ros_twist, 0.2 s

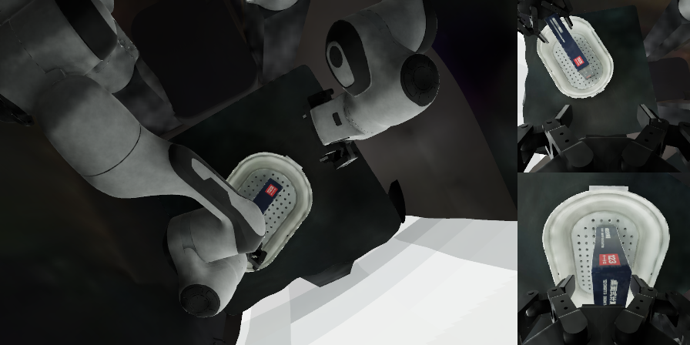R 543 -115 126, -16 30 -94, -89 -45 1, 73. L 429 112 293, -3 -34 -94, -99 10 0, 85. Camera 485 -47 1252, -5 2 -100, 45 89 0

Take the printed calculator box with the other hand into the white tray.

right_twist: {linear: {x: 0.025, y: -0.043, z: 0.137}, angular: {x: -0.01, y: 0.00, z: 0.00}}
right_gripper: {position: 0.085}
left_twist: {linear: {x: 0.000, y: 0.000, z: 0.000}, angular: {x: 0.00, y: 0.00, z: 0.00}}
left_gripper: {position: 0.085}
